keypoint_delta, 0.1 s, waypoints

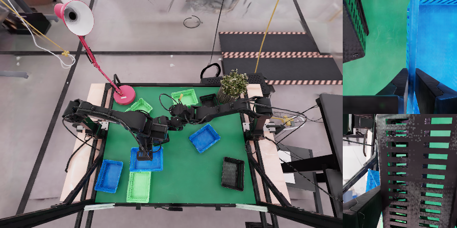R -64 798 259, -83 54 -15, 51 84 18, 52. L -127 750 146, 1 97 -25, 3 -25 -97, 5. Camera 922, -1 92 40, 100 1 0

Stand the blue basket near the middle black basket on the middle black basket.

R490509499505513507500495492 L500500501500501503500499493
